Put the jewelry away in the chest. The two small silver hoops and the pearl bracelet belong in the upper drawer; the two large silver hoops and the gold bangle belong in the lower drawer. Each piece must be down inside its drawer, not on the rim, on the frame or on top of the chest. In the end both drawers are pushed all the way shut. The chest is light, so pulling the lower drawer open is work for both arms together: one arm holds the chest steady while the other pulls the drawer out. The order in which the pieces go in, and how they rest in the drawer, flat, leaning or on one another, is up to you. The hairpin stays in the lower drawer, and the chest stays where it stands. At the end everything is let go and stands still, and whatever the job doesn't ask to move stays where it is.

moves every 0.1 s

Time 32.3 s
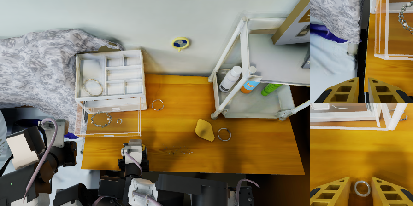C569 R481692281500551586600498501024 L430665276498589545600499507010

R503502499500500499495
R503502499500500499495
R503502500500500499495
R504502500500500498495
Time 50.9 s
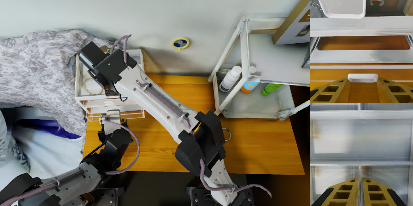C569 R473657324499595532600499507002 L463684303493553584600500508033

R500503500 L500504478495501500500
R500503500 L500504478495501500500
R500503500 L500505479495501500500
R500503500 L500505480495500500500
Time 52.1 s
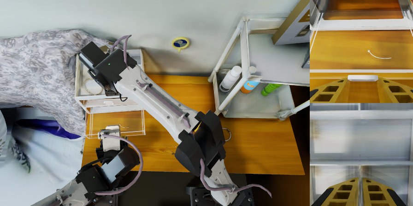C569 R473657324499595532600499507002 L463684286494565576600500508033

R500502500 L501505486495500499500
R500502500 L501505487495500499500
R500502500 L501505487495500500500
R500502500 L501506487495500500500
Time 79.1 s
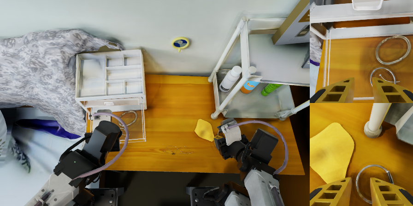C569 R560691289478577560592495540022 L457675291496579561600502504020

R498507501 L489483481497499498495
R499508501497499501500 L484485474495498497500
R499506500 L485484474496499495500
R499504500 L485485473495499495500
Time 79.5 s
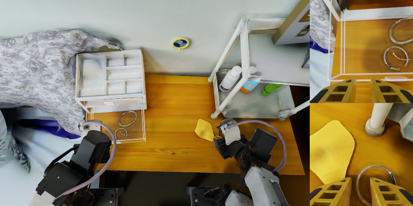C569 R560692289477577559591497540022 L450673280494583555600503506017

R500503500 L486485472495500495500
R500503500 L485492474493501496495
R500503500 L484497477493502495495
R500503499 L491497485495504496500
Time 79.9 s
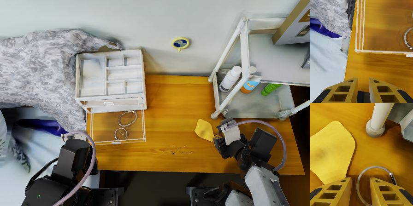C569 R560692290476577560591497541022 L441674270492588547599502513012

R501503499 L499506497497507497500
R501502499 L504513505498508497500
R502501500 L502518505497506498500
R502501500 L502520502495506499500
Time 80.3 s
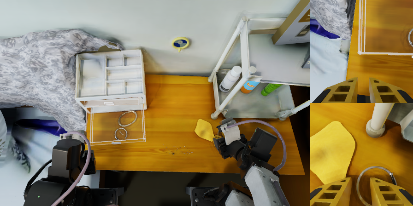C569 R560692290476577559591497541022 L440677271495588547599500511012

R502501500 L503518502495505499500
R502502499 L503516502496504498500
R501502499 L502514501496503498500
R501502499 L502512501496502498500
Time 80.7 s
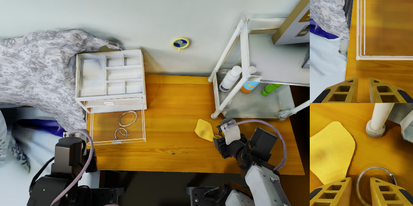C569 R560692290475577559591498541022 L440681273495588546600501509012

R501502499 L502511501496503499500
R501501499 L502511501496502499500
L501511501497502499500
R501502499 L501508500497502498500
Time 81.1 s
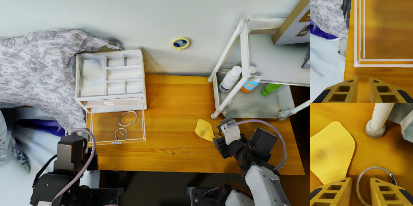C569 R560692290475577559591498541022 L440684274495589546600501509012

R501502499 L501506499497502498500
R501502499 L503504499497502498500
R501501499 L503503498497502499500
L503503498498502499500
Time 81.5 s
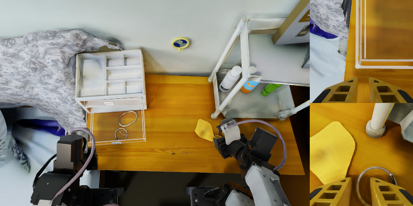C569 R560692290475577559591498541022 L440684274495589545600501509012

R501502499 L503502498498502498500
R501502499 L503502498498502499500
R501502499 L502502499
hold
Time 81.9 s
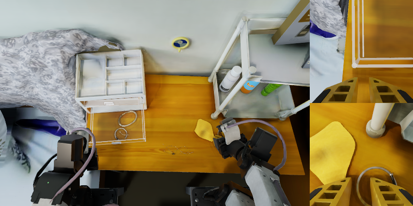C569 R560692290475577559591498541022 L440685274497590543600500507012

R501501499
hold
R501501499
R501502499
R501502499
R501503499498503501500
R501505499498506503500
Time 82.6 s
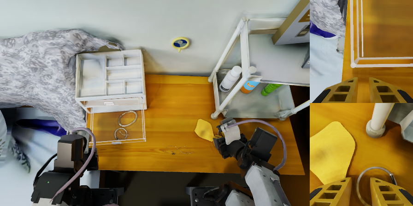C569 R560692290475577559591498541022 L440685274497590543600500507012

R501505499498505503495
R500505497497504502495
R500505495497503501495
R501505496497503500495
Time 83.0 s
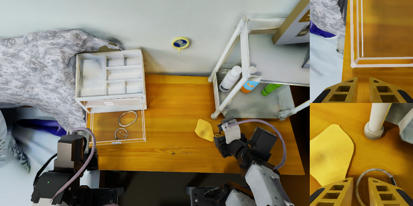C569 R560692290475576560592500539016 L440685274497590543600500507012

R501505496497503500495
R501505496497503500495
R501505495497502500495
R500505495498502500495
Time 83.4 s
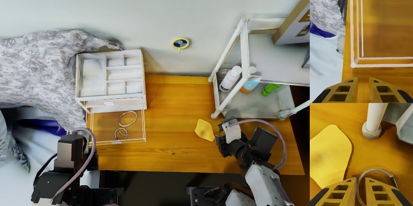C569 R560692291476576560593500538010 L440685274497590543600500507012

R500504496498501500495
R499505495498501500495
R499504495498501500495
R499505495
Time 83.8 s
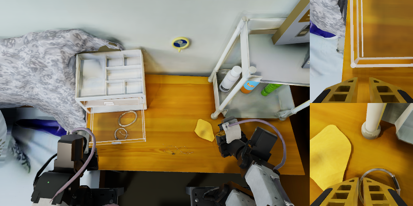C569 R560692291476576560593500537004 L440685274497590543600500507012

R499504496
R499504496
R499493497502500498508
R499482498506500496500
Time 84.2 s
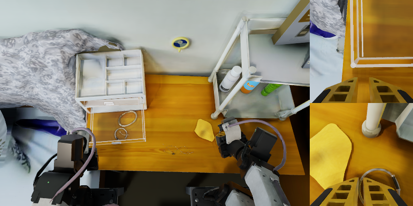C569 R560692289477577559593500536004 L440685274497590543600500507012

R502467496506500496500
R505453497507499498500
R508454509511498498500
R510458522515497496500
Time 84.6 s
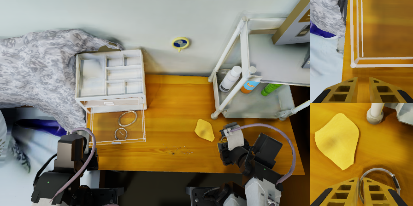C569 R560688283480581555594501533004 L440685274497590543600500507012

R504470520513495498500
R501475516511495499500
R501475517511495500500
R501475517511496500500
